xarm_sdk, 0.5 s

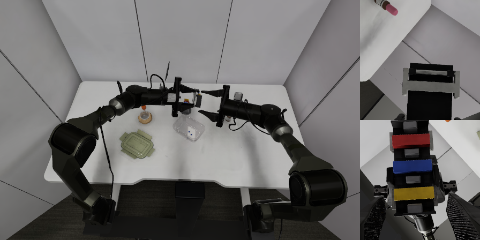R 314 -75 322, 38 90 -20, -62 9 -78, 61. L 347 -43 303, 21 -95 -24, 59 -7 80, 44. Camera -162 -14 910, 56 3 -83, 5 -100 0
right.set_servo_cartesian([313.5, -74.8, 322.2, -104.4, 36.0, -31.6])
right.set_gripper_position(522)
left.set_servo_cartesian([347.3, -43.0, 302.9, 106.7, 33.2, 21.7])
left.set_gripper_position(372)

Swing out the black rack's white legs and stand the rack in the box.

right.set_servo_cartesian([321.0, -67.2, 321.1, -104.3, 35.1, -31.8])
right.set_gripper_position(531)
left.set_servo_cartesian([347.2, -43.0, 302.5, 106.7, 33.2, 21.7])
left.set_gripper_position(258)
